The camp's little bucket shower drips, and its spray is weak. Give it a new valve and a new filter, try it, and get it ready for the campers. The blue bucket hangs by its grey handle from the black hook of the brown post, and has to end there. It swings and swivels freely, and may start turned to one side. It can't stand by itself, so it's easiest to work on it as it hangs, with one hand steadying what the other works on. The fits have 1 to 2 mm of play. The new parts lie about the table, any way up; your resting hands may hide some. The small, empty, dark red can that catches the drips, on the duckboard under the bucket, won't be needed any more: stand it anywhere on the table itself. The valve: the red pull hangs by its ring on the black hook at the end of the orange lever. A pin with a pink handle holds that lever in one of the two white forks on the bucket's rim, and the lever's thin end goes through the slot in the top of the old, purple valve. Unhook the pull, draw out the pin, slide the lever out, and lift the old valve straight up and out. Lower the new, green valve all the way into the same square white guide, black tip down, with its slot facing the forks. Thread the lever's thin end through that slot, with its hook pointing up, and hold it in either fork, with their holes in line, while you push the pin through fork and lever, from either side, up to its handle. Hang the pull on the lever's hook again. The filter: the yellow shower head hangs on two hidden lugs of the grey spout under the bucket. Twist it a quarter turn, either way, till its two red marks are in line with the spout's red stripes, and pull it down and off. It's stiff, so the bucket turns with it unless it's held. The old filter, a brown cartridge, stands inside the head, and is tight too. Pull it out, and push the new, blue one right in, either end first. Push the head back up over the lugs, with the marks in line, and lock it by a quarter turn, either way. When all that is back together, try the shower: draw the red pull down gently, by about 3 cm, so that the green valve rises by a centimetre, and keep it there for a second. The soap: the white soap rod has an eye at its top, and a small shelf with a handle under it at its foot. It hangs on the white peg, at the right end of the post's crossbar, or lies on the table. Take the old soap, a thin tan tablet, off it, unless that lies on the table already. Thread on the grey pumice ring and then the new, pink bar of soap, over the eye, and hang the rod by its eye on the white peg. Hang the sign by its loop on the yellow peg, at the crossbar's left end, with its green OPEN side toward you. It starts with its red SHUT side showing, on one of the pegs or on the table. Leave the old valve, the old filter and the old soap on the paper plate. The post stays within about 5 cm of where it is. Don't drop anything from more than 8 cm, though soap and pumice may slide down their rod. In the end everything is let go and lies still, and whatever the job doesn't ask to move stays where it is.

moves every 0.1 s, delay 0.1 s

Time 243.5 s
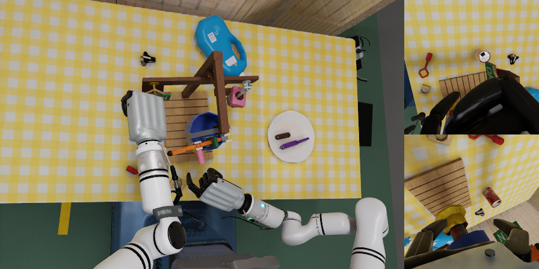C575 R549708235465576555411456505066e656662206 L508680273498599515509485598034e480597198

R497520494487502498500 L484535489497507497500
R497519493488502498500 L489535485497506498500
R496519493488502498500 L494536482496506498500
R496512494492501499500 L494524488497503499500
R497511495492501499500 L496524487498502499500
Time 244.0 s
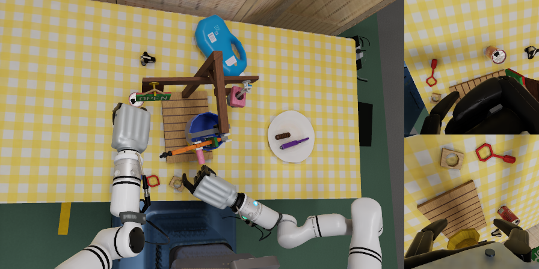C575 R548718233471588538409462519066e654665206 L503697267506599510521489597035e467608196

R496515494489502498500 L498528484498504498500
R495518493487502498500 L498536479496504498500
R496511494492501499500 L497523487497502499500e495514503
R497512496493502499500 L498523487498502499500e495515502
R496516496490503498500 L498527485498504500500
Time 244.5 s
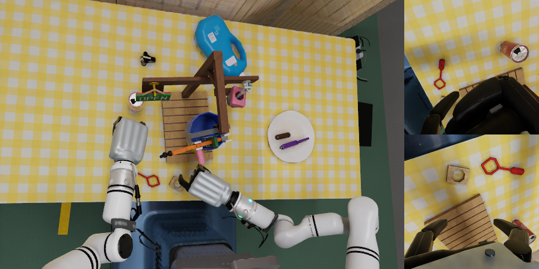C575 R547725232475593525409468527066e652666207 L504708261510599506527491596035e463617196

R496519494488502498500 L498535480496504498500
R497512496492501499500 L497523487498503499500
R497512496492502498500 L497523487498503499500
R496515495490502498500 L498528485498504499500
R496518494488502498500 L497535480496504499500
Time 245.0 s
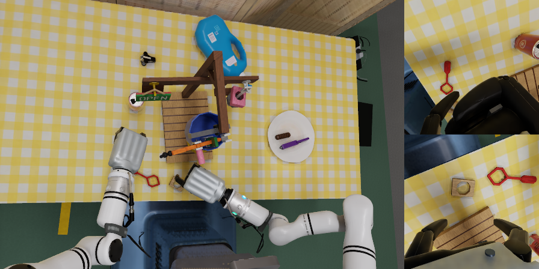C575 R546733230479597510410477536066e648666209 L504720254512599502534494594035e459626195

R497512497492502499500 L499523486497502499500
R496512496492502499500 L498523486498502499500
R496516495490502498500 L499528484498504498500
R496517495489502498500 L497533481496504499500e497522497
R497512496492502499500 L498522487498503500500e500514500
